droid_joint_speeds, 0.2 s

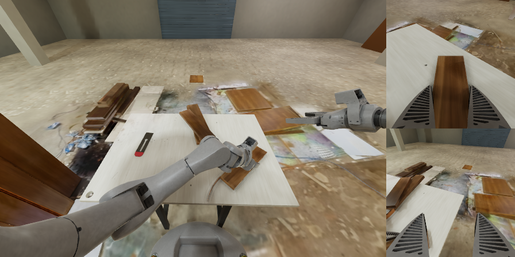R joints -77 -66 39 -105 53 -45 32, 572 -451 233, 76 31 -57, 38 -93 0, 110. L joints 24 2 56 -94 -41 59 24, 495 -261 21, 47 -53 -71, -74 -67 1, 84. Base. Camera 55 24 629, 75 1 -67, 0 -100 -1

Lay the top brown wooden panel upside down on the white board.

[0.00, 0.00, 0.00, 0.00, 0.00, 0.00, 0.00, 0.07, -0.04, 0.02, 0.03, 0.00, -0.07, -0.01, 0.05, 0.64, 0.000, 0.000, 0.00]
